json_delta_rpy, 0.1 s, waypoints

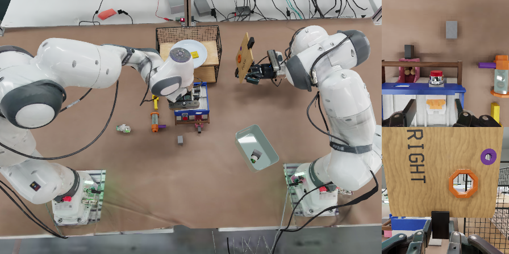R 500 -237 137, -3 100 0, 100 3 0, 27. L 333 37 127, -1 0 -100, -5 100 0, 54. Camera -185 17 1055, 40 -1 -91, -4 -100 -1

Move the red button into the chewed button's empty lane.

{"right": {"position": {"x": -0.1, "y": 0.0, "z": -0.1}, "rotation": {"roll": -0.3, "pitch": 0.2, "yaw": -0.1}, "grip": 0.00}, "left": {"position": {"x": 6.8, "y": -3.4, "z": -6.1}, "rotation": {"roll": 0.2, "pitch": -0.1, "yaw": 0.4}}}
